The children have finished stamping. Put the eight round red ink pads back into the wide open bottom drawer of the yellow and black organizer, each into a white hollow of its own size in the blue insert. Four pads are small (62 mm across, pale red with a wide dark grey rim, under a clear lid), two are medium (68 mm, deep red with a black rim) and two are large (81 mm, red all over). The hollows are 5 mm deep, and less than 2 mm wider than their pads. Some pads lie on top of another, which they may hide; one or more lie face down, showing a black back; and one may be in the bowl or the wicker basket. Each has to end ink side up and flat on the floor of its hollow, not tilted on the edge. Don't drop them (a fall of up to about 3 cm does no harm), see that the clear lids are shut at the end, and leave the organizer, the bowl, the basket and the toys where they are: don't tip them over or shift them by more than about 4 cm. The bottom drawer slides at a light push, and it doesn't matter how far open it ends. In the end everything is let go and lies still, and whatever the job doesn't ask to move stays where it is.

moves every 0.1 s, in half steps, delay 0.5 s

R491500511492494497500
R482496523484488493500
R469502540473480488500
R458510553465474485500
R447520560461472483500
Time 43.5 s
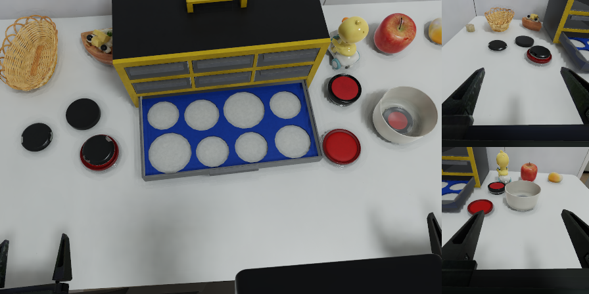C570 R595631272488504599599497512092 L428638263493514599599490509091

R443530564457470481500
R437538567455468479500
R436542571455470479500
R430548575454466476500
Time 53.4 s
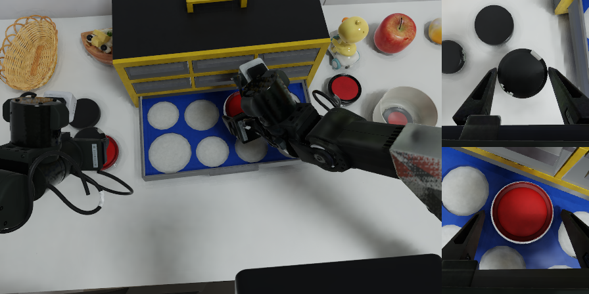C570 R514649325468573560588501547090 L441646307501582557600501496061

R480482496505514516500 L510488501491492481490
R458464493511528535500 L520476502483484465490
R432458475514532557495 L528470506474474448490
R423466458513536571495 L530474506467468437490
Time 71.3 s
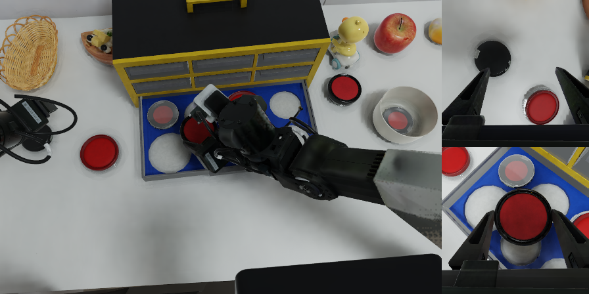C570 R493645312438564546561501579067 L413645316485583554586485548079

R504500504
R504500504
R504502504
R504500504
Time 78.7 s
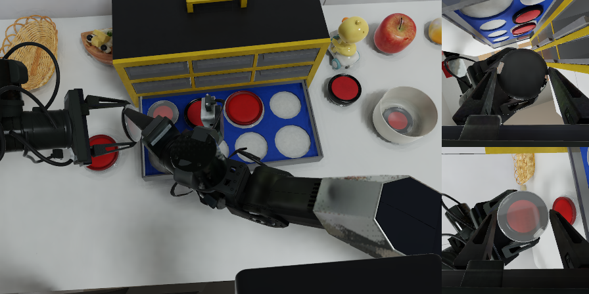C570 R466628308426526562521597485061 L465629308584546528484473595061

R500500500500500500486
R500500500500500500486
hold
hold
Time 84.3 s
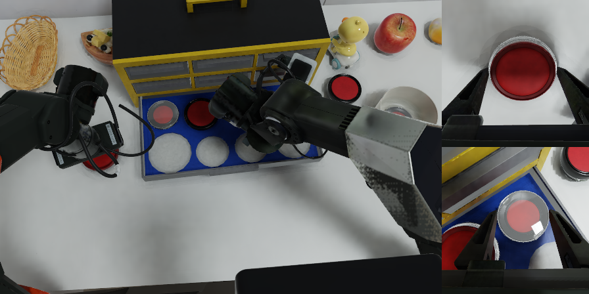C570 R535652330533570564589500454060 L442661306493598516592500538080

R498484498 L502442506
R496470500 L502474506
R487454489 L500494500
R480446476
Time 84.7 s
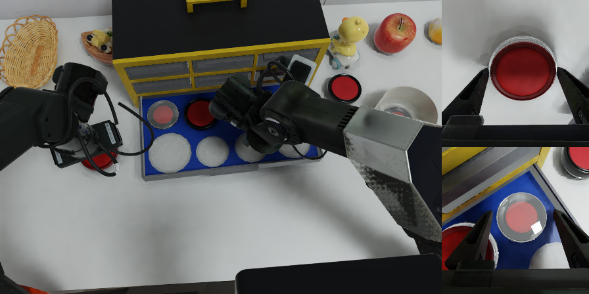C570 R536652330533570563589500454072 L441657305492599514592502538080

R481464481
R485488491
R494500496
R496502496
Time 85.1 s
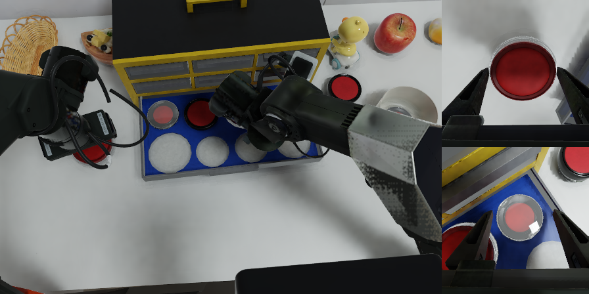C570 R536648330534571562589499454071 L441650306493598516592500539080

R496502498
R496502498
R496502498
R496500498
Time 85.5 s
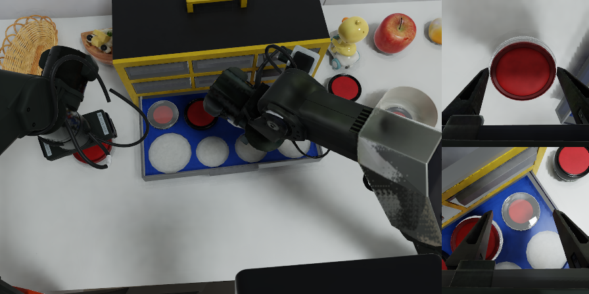C570 R534643327532571563589500454071 L442650306493599516592500539080

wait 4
R519482489492496499500 L521480486500524500490
R540464479480490498500 L540460473498546500490
R575456464464478501509 L565454465500570498490
R608450454455472507509 L577460464502586496490
R614464501461470513511 L579474492502592496490
R604478552470470520507 L576484524502592496490
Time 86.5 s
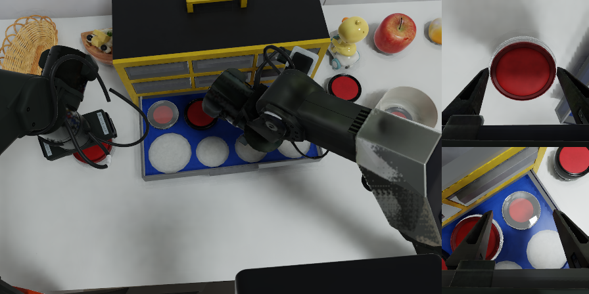C570 R534644326532572561590498456071 L442649305494599515594501534080

R597498592484476521500 L569504539504570498490
R594516605493480517500 L564522535502552500490
R580526588497488512500 L543522517500530500490
R565534565500492506500 L521518508498510500490
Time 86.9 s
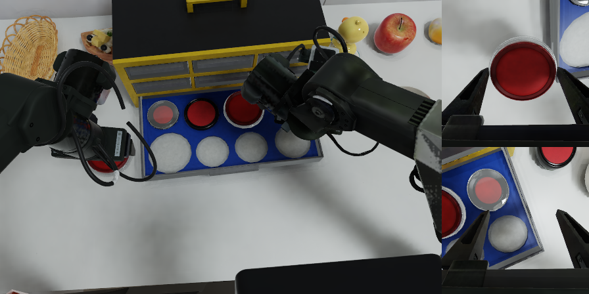C570 R548640319519589540598487483082 L456642299505599515597499476080

R535534535 L508510501
R519532511496502500500 L504504500
R508520501 L504502502
R504510500
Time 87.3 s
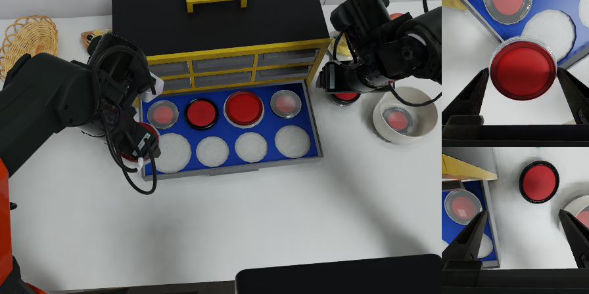C570 R563641336501594535600498503085 L467644305511599512580499440080

R502504500
hold
hold
hold
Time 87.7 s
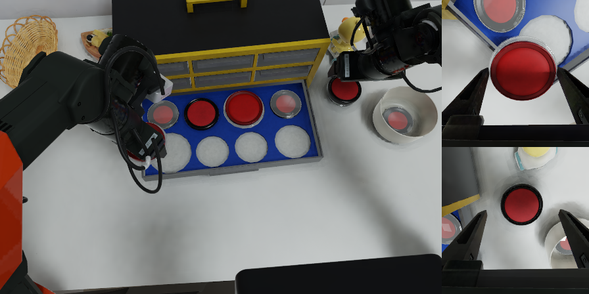C570 R566646340499594535600499505085 L468645305511599512580498440080

hold
hold
hold
hold
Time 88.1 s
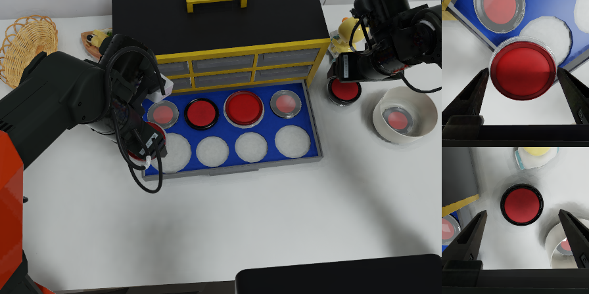C570 R567647341499594535600500505085 L468645306511599512580498440080

hold
R502524502 L514500497
R502550502 L531500494
R502558496 L541500493
R502552496 L544498495
R500532498498500500495 L528508498
R500518498498500500495 L512518499
R500506500500500500483 L498530500
R500502500500500500485 L496538500
R500500500500500500478 L494532498
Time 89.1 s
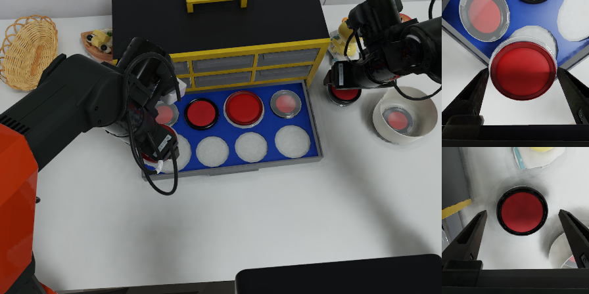C570 R567656341499594534600500505085 L476645305512598512580497439080

R500500500500500500485 L494524500
R500486500500500500486 L494516502
R500474500500500500486 L494512502
R500446500502500500486 L494506500500498502514
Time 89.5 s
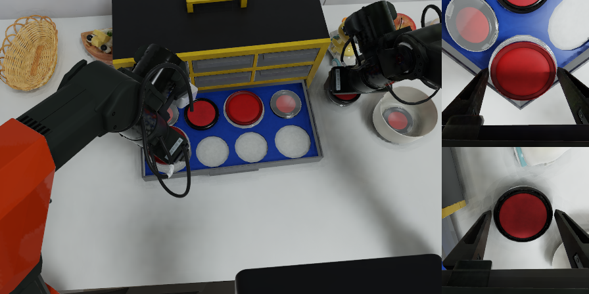C570 R567658341499594534600500505068 L478650305512598512579498439080

R500422504 L494504500
R498442506 L502502494
R498470506 L513498489500498500494
R500490500 L511498491500500500493
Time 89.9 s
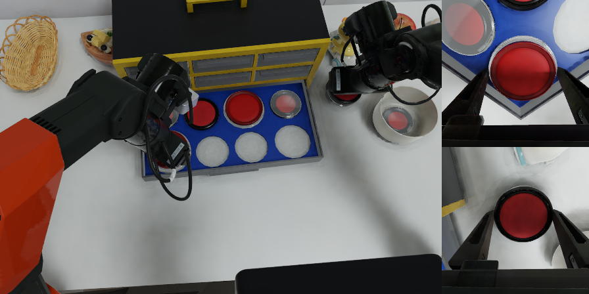C570 R567656340499595532600499505068 L478653305512598512579498439081

R500496500 L502500496502502502495
L496500500
L490500505
L492484505
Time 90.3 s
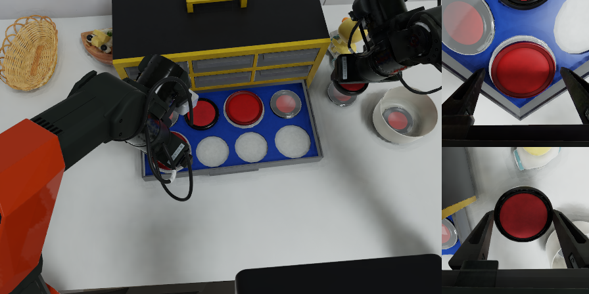C570 R567648341499594534600500505067 L478653304512599512580498440087

L494470502
L488454493
L481444483
L485460489
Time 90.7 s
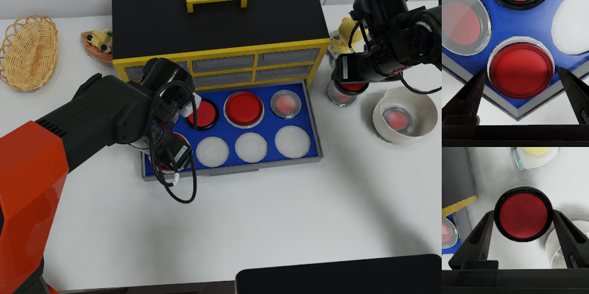C570 R567648341499594533600499505067 L478653304511599513579499439084

L490482497
L494498500
L494500500
L494500500
